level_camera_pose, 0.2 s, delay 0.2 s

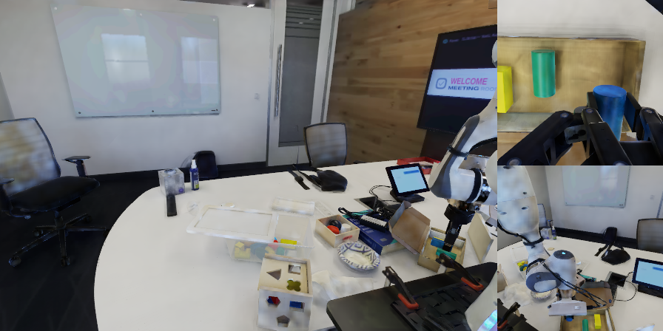R 740 571 728, 0 100 -1, -68 -1 -73, 31. Camera 670, 1 35 94, 100 -2 0
R685643432500600499432499427031

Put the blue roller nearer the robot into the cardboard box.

R687645435500600500431500428000
